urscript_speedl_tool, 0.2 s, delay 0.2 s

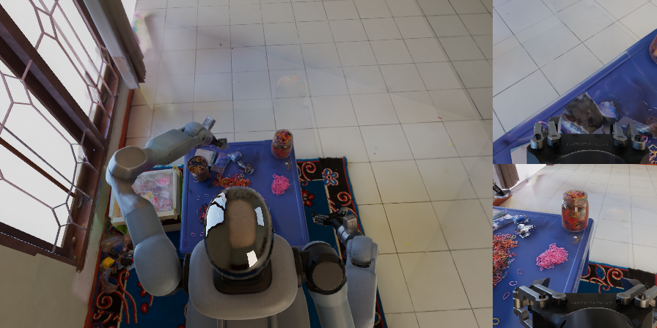R 302 1177 456, -23 60 77, 96 0 29, 104. L -145 1240 813, 27 87 40, 82 0 -57, 60. Camera 1738, -1 87 49, 100 2 0

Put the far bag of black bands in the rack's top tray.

speedl(in_tool([0.000, 0.000, 0.000, 0.00, 0.00, 0.00]), a=5) # right
rq_move(0) # right
speedl(in_tool([-0.081, -0.112, -0.058, 0.07, -0.02, -0.12]), a=5) # left
rq_move(146) # left
